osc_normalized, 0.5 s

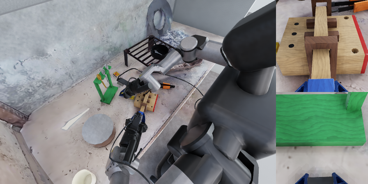R 525 97 21, 63 29 -72, 41 -91 0, 24. L 303 140 69, 39 -86 -32, -91 -41 0, 26. Camera 106 382 750, 38 -43 -82, -74 -67 0

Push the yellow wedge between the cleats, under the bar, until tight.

[0.004, 0.002, 0.157, 0.001, -0.001, -0.001, 1.00, 0.034, -0.081, 0.001, 0.000, 0.000, 0.000, 0.99]
